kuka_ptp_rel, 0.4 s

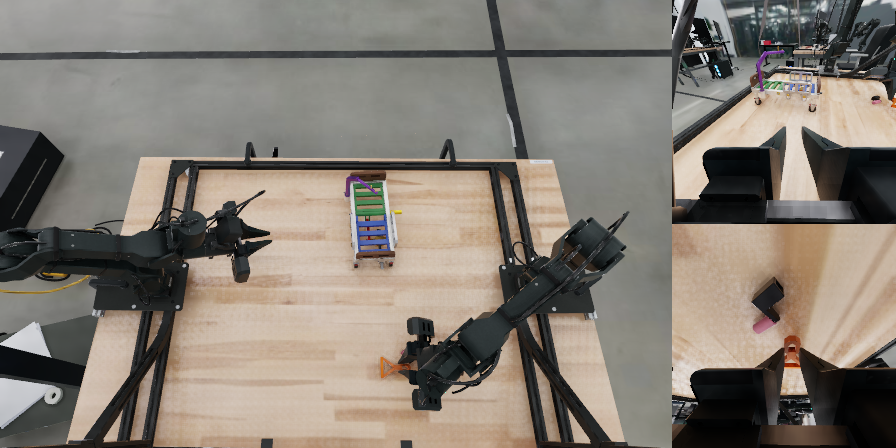R joints 40 100 51 -14 17 -145, -193 -131 42, -2 51 -86, -100 0 3, 15. L joints 17 47 5 21 0 0, 85 185 128, 28 -90 -35, -96 -29 -1, 17. Camera -318 14 1017, 44 1 -90, 1 -100 0

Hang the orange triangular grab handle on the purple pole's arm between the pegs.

R: PTP_REL {A1 -7.58, A2 -14.47, A3 -2.30, A4 -6.92, A5 1.90, A6 29.26}
R: GRIP(0.0)
L: GRIP(16.3)
